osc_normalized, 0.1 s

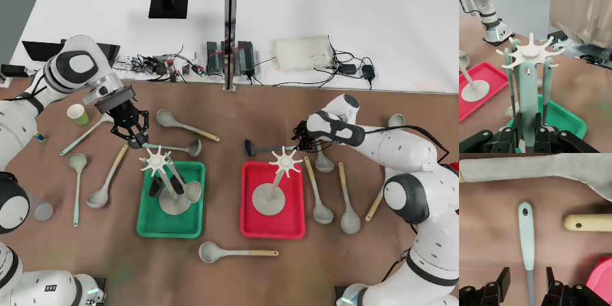R 644 -309 51, -5 38 -92, -99 -12 1, 48. L 460 271 381, -62 -49 -62, -62 78 0, 19. Camera 25 -16 1267, 42 0 -91, 4 -100 2

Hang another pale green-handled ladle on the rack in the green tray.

[0.005, -0.003, -0.042, 0.000, 0.000, 0.000, -0.09, -0.009, 0.000, -0.009, 0.000, 0.000, 0.000, 1.00]
